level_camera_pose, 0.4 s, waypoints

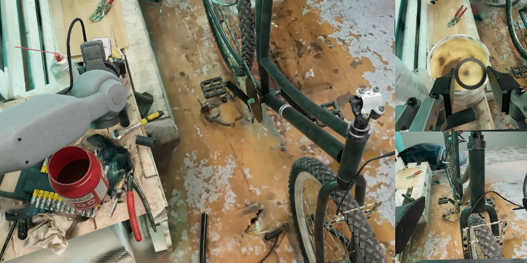R 351 819 187, -10 25 96, 99 -1 10, 100. L -225 863 640, -14 67 73, 98 2 18, 35. Camera 1063, 0 89 46, 100 0 0
R588705297490525596599499510100 L444716410486567573598502518035

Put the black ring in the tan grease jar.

L441717417486567573598501518020
